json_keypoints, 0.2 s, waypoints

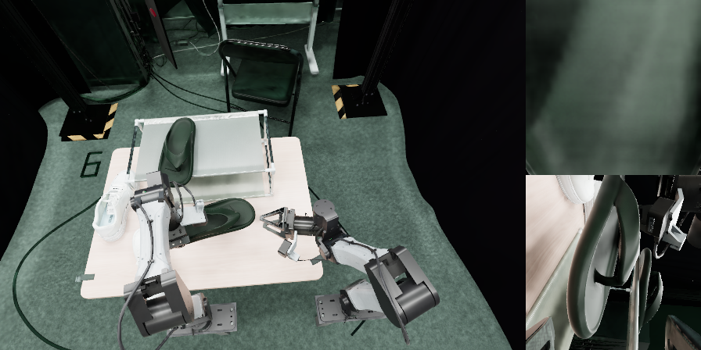R 237 14 165, 21 97 -13, -2 14 99, 65. L 237 287 145, 3 3 -100, -95 -30 -3, 87. Camera -89 42 995, 51 -3 -86, -8 -100 -1
{"right": {"points": [211.1, -102.1, 180.3, 237.7, 8.3, 122.6, 236.0, 19.9, 207.0]}, "left": {"points": [233.9, 283.0, 264.9, 186.0, 271.2, 143.1, 287.8, 302.9, 146.8]}}

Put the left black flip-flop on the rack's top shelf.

{"right": {"points": [211.5, -102.2, 179.9, 237.9, 8.4, 122.5, 235.8, 19.8, 207.3]}, "left": {"points": [244.5, 302.0, 280.8, 205.8, 301.6, 160.1, 287.2, 304.3, 161.5]}}
